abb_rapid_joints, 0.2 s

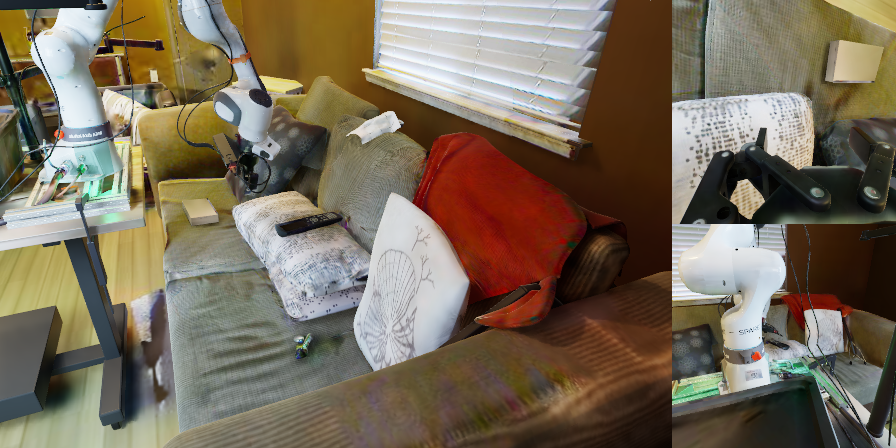R joints -9 36 -3 -132 41 146 -59, 408 -45 -161, -17 38 -91, -12 91 40, 88. Camera 194 -1394 424, 33 81 -48, 92 -38 0
MoveAbsJ [-8.8,36.4,-3.5,-131.7,40.6,146.2,-59.2], vmax, fine, tool0;
g_MoveTo 87.9;

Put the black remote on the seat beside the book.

MoveAbsJ [-7.2,37.4,-7.4,-126.9,34.7,143.0,-55.0], vmax, fine, tool0;
g_MoveTo 88.4;
